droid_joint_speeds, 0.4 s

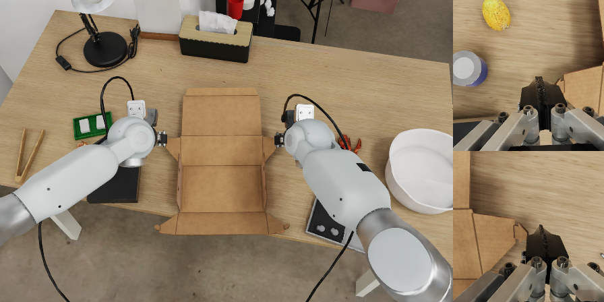R joints 40 74 -103 53 143 -34 20, 772 -126 49, 47 7 -88, 15 -99 1, 0. L joints -30 -54 73 -71 -138 31 -49, 718 243 52, 47 7 -88, 15 -99 1, 0. Camera 170 -43 1049, 48 7 -88, 15 -99 0

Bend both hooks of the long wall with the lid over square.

[-0.03, 0.02, -0.01, -0.05, -0.02, -0.02, -0.06, 1.00, 0.03, 0.00, 0.01, 0.00, 0.02, -0.02, 0.02, 1.00]
